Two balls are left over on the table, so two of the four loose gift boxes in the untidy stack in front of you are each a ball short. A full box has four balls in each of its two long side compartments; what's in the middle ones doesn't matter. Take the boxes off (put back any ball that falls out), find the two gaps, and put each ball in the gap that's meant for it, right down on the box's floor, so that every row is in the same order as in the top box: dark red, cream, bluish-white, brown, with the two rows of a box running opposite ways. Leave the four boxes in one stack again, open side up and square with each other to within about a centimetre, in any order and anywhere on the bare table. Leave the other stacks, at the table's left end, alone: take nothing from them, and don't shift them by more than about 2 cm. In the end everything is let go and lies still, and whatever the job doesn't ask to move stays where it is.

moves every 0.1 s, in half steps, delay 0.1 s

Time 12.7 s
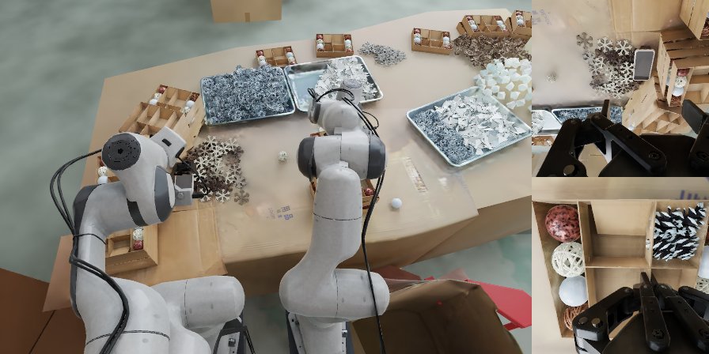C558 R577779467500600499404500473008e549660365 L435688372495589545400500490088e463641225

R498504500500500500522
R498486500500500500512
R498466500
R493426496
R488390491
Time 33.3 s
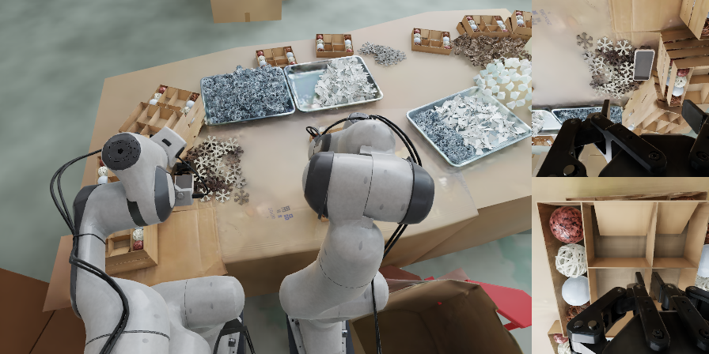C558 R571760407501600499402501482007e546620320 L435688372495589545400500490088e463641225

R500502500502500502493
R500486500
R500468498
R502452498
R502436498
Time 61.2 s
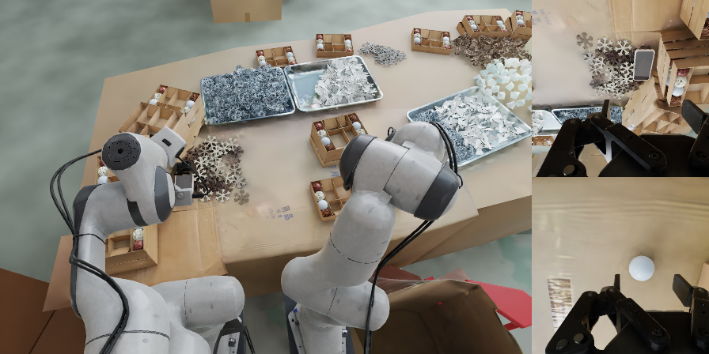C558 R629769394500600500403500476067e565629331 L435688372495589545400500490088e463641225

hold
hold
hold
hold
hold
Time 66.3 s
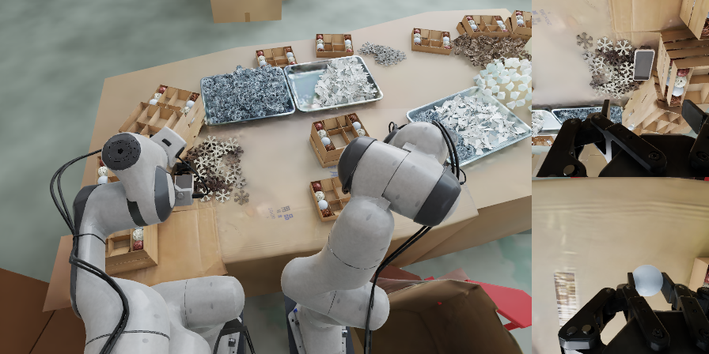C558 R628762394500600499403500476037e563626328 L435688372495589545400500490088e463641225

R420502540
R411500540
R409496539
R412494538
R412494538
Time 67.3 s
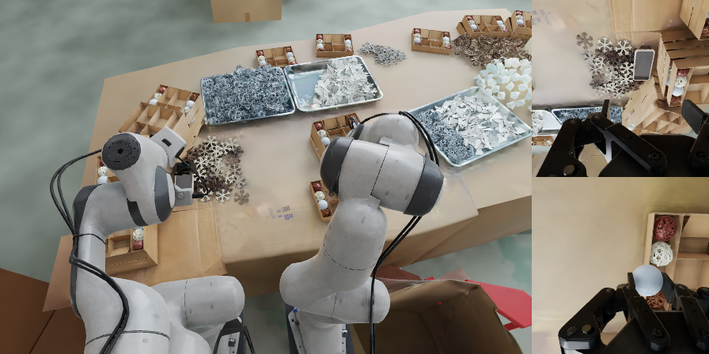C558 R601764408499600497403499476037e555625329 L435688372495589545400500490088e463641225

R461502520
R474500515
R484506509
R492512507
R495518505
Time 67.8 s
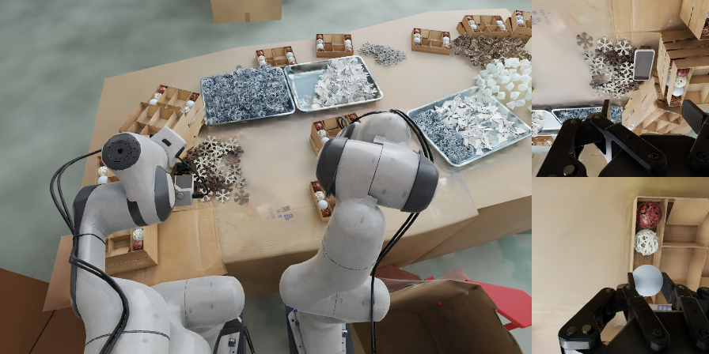C558 R595764410499600498403499476037e553625330 L435688372495589545400500490088e463641225

R495522505
R494526507
R496528509
R498524510
R500518510
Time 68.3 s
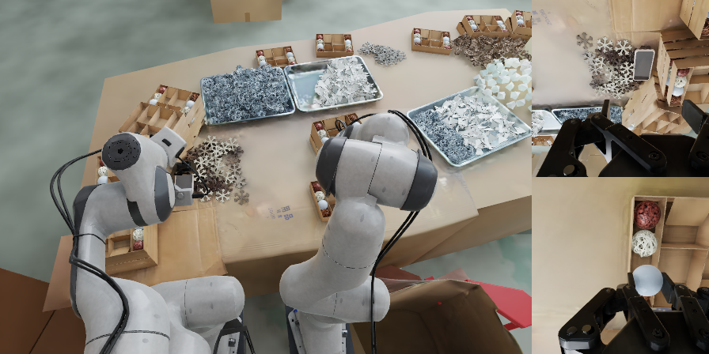C558 R593766410500600498403499476037e553626331 L435688372495589545400500490088e463641225

R500512510
R500508510
R500506508
R499506506
R500504502
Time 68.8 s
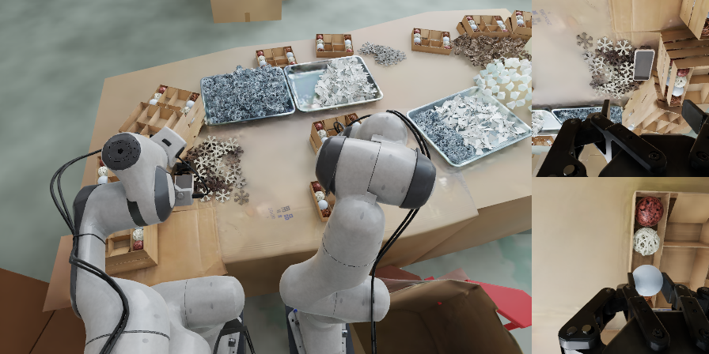C558 R593768411501600499403500476037e553626332 L435688372495589545400500490088e463641225

hold
hold
hold
hold
hold
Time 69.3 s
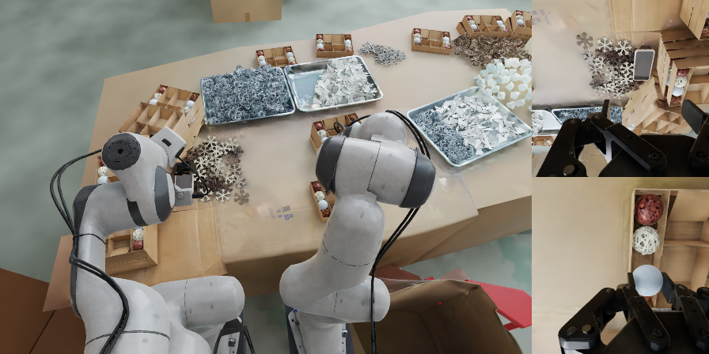C558 R593769411500600499403500477037e554627333 L435688372495589545400500490088e463641225

hold
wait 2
R498508500500500500490
R496518499500504500490
R497528497
R497534497
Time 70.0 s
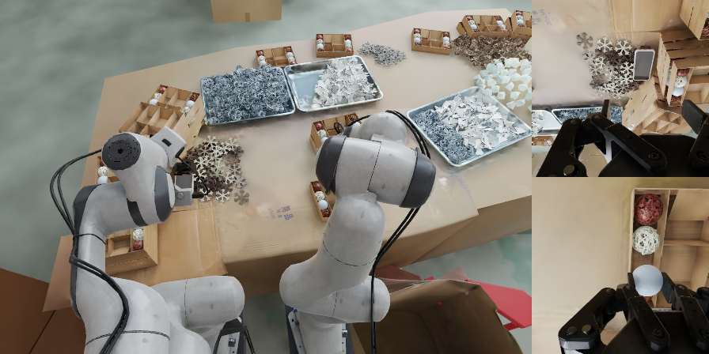C558 R593770411500600500403500478037e554627333 L435688372495589545400500490088e463641225

R498528498
R500520498
R502510500
R502504500
R502502500500500500518
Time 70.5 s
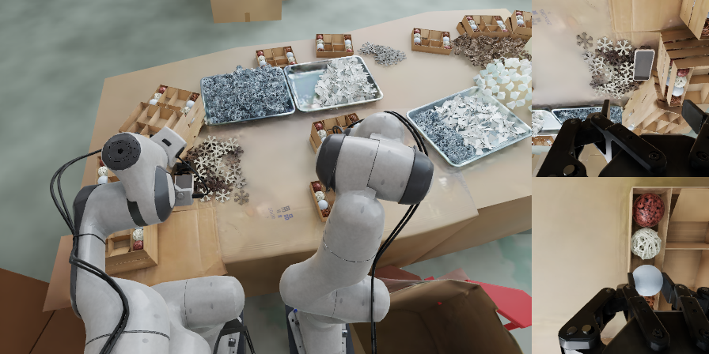C558 R593773411500600499402500478037e554628335 L435688372495589545400500490088e463641225

R500504502500500500518
R500504502500500500518
R500504502500500500512
R500482500
R502462500
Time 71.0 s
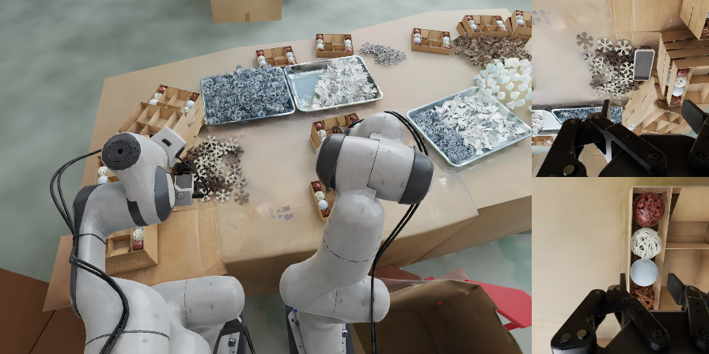C558 R593773411500600499402500478055e554628334 L435688372495589545400500490088e463641225

R474440490500500500493
R448422476500500500493
R424432463498500500486
R414450452496500499492
R421470450496500499493
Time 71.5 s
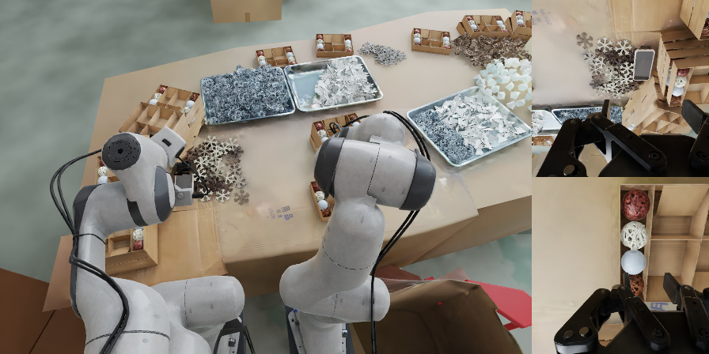C558 R588766411500600501402500478043e552625330 L435688372495589545400500490088e463641225

R435482451
R450488458
R468488468
R475488476
R478488479
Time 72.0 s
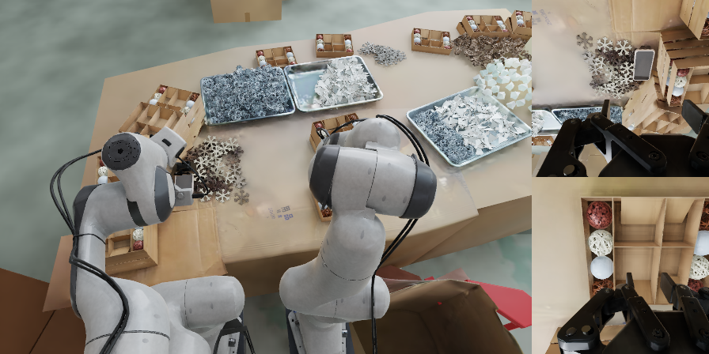C558 R577765406499600500402499478039e549621324 L435688372495589545400500490088e463641225

R478488481
R476488480
R475488482
R475488482
R481488484
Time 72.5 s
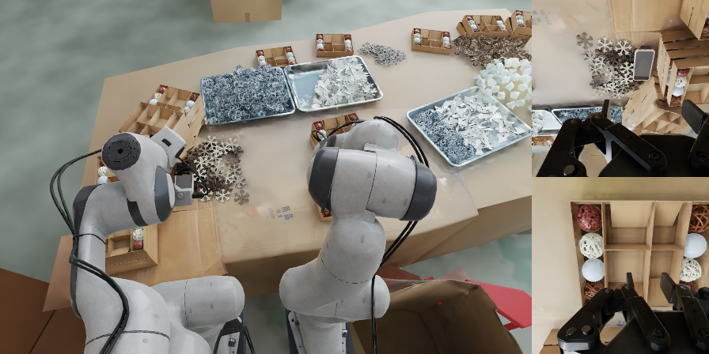C558 R574765404499600500402499478039e549621322 L435688372495589545400500490088e463641225

R487488487
R492488488
R494488490
R494488490
R494488490
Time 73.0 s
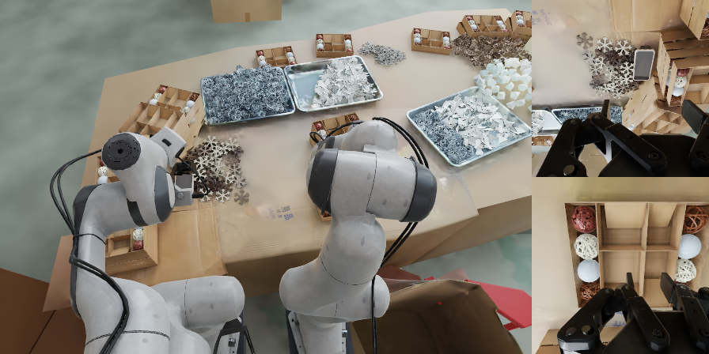C558 R573764404499600500402499478039e548620321 L435688372495589545400500490088e463641225

R496490491
R497492493
R501496494
R505498497
R504502499
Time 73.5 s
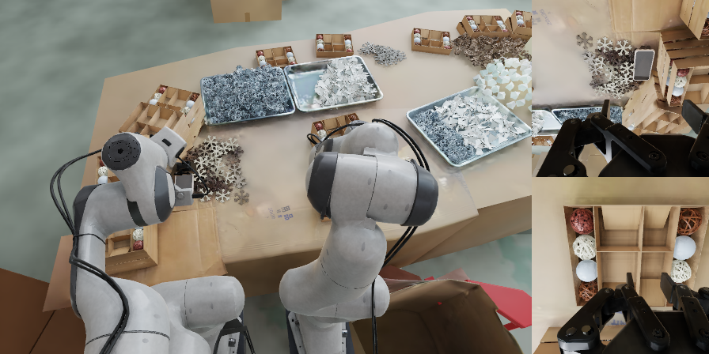C558 R571763402500600500402500478039e548619319 L435688372495589545400500490088e463641225

hold
hold
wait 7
R502516502
R502530502
R501550504
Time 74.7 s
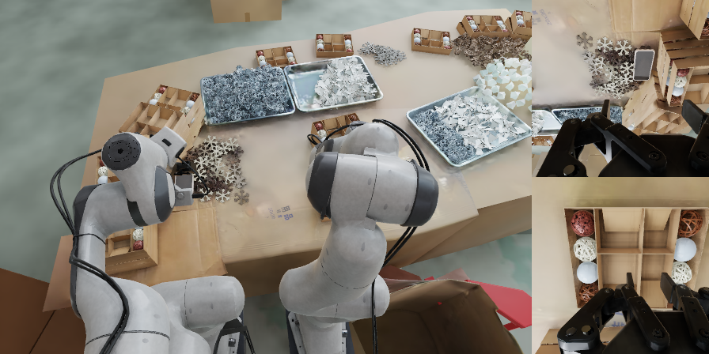C558 R572764402500600499402500479039e548620320 L435688372495589545400500490088e463641225

R499566504
R499570504
R495568505
R494560507
R494552509
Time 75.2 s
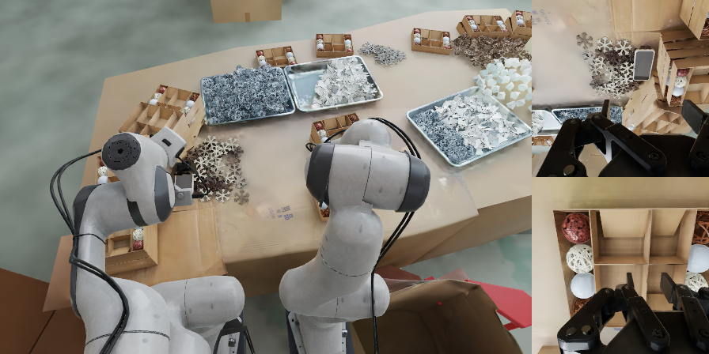C558 R572774401502600499402501479039e548623328 L435688372495589545400500490088e463641225

R495534511
R497520512
R499508514
R499500514
R499500514503498505460
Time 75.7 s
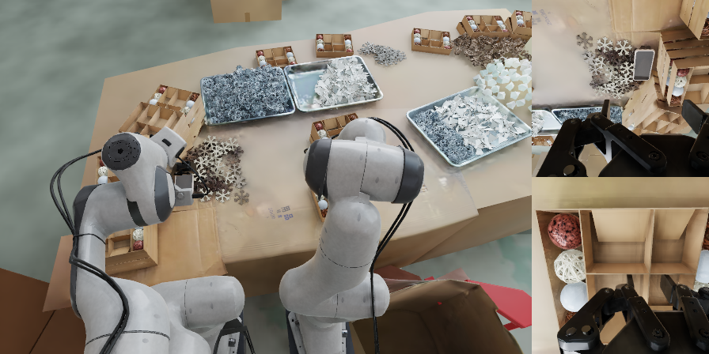C558 R572780401502600498402501479039e548626333 L435688372495589545400500490088e463641225

R499502512503498505460
R500502510502498502462
R503504505502500502473
R501504504500500500483
R502502502500500500493
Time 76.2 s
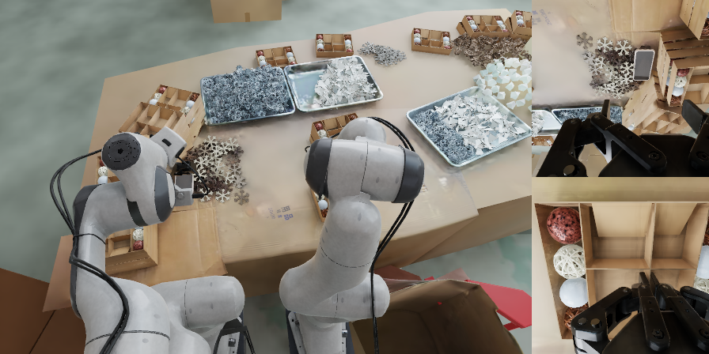C558 R572779402500600499402500479004e548626333 L435688372495589545400500490088e463641225

R502484502
R502468502
R502432502
R500398498
R501366494
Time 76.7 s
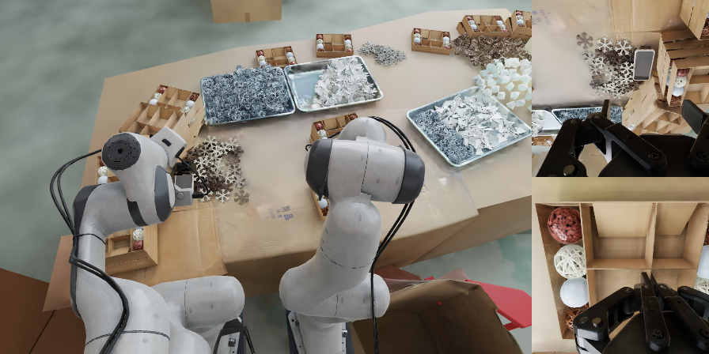C558 R572777403500600500402500478002e548625331 L435688372495589545400500490088e463641225

R501348488
R497344485
R496350481
R496374481
R497398479
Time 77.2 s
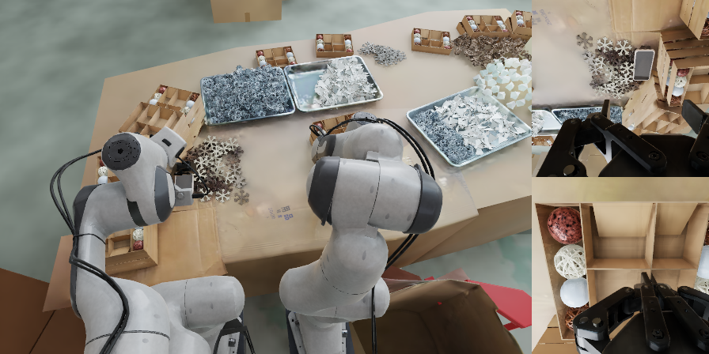C558 R572754405499600501403499477002e548618314 L435688372495589545400500490088e463641225

R498436481
R500464482
R502482484497504497498
R502490484497504497498
R502490484497504497498
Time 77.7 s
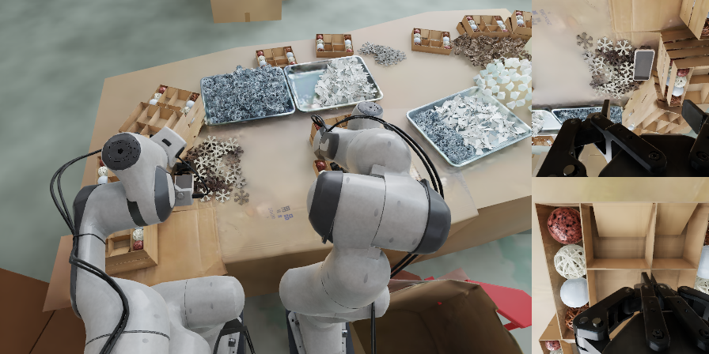C558 R572745404499600501403499477002e547616306 L435688372495589545400500490088e463641225

R501490488
R498490491
R497492495
R497496495
R499500496
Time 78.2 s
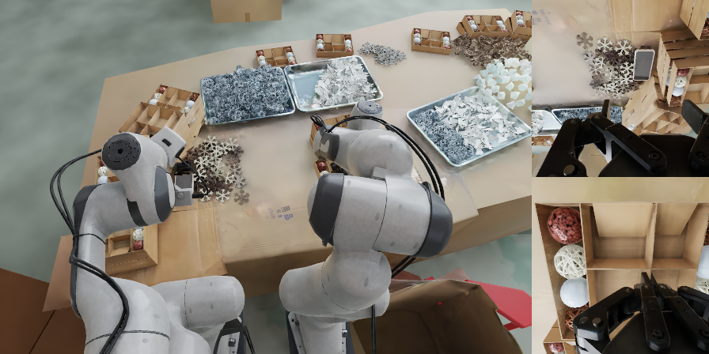C558 R572743403500600500402500478002e547616305 L435688372495589545400500490088e463641225

R499504496
R498504498
hold
hold
hold
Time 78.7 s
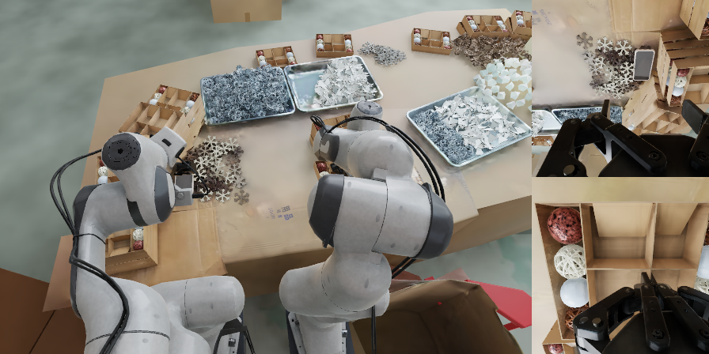C558 R572743402500600499402500478002e547616305 L435688372495589545400500490088e463641225

hold
R503500523
R505500544
R506500573
R510502601500498500498
R510508613
R510512621
R508516623495496503498
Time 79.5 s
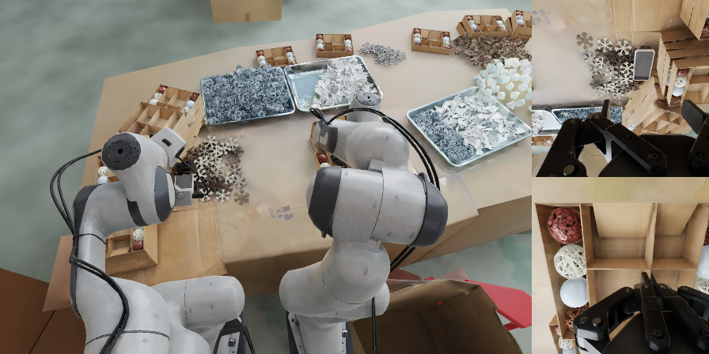C558 R573741412502600502402502478002e547617311 L435688372495589545400500490088e463641225

R507516625495496505498
R503516597495494505498
R503516597495494505498
R503516599495494505498
R502514611495494505498
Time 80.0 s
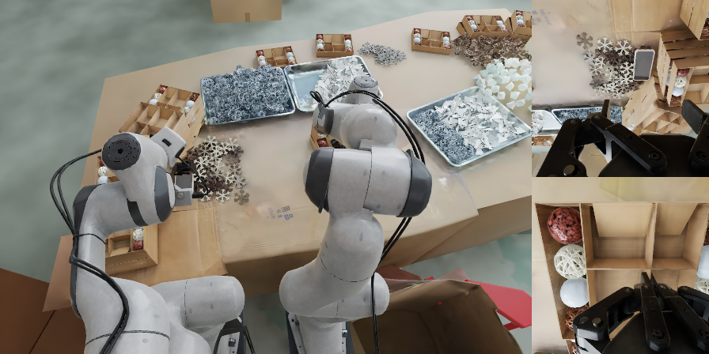C558 R575741429503600501403503478002e547622325 L435688372495589545400500490088e463641225

R500514592496494507498
R499518596496494507498
R501520598496492507498
R502518609496492507498
R502520591496494507498
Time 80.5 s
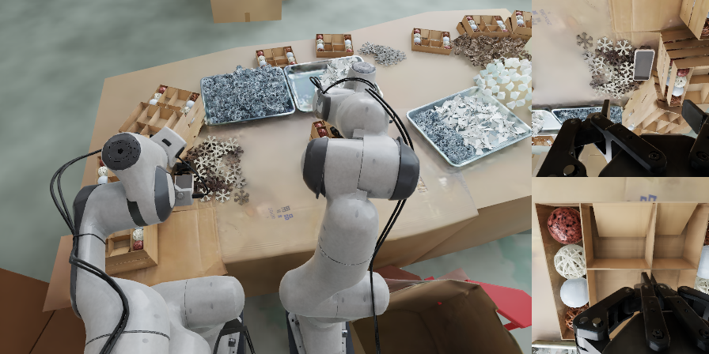C558 R576740445503600501403504476002e547628337 L435688372495589545400500490088e463641225

R503522597496494507498
R504524595496494507498
R502522595496494507498
R501524588496492509498
R500526566496494509498
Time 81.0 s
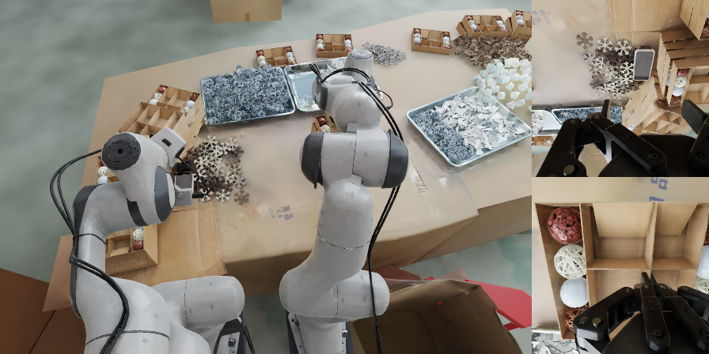C558 R577740457504600501403504476002e548635346 L435688372495589545400500490088e463641225

R499536553496494509498
R497544540498494510498
R494546536498494510498
R494546529498494510498
R492540527498494510498
